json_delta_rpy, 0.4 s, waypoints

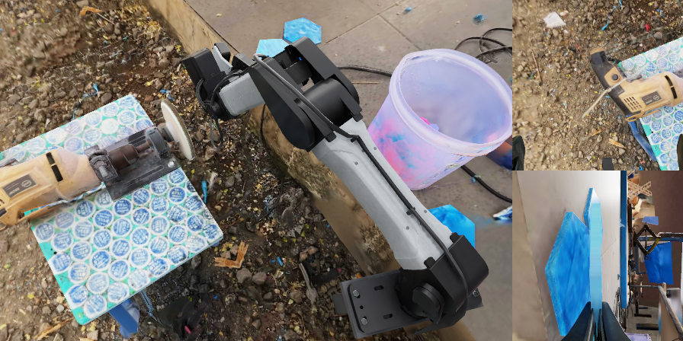R 552 -254 -123, 53 -82 -22, 14 -17 98, 5. L 282 319 298, 46 -5 -89, -8 -100 1, 98. Camera 57 -5 553, 33 -21 -92, -30 -95 11

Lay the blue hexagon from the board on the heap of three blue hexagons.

{"right": {"position": {"x": -1.0, "y": 0.2, "z": -0.4}, "rotation": {"roll": -0.2, "pitch": -0.1, "yaw": -0.1}, "grip": 0.45}, "left": {"position": {"x": -0.1, "y": -0.1, "z": 0.0}}}
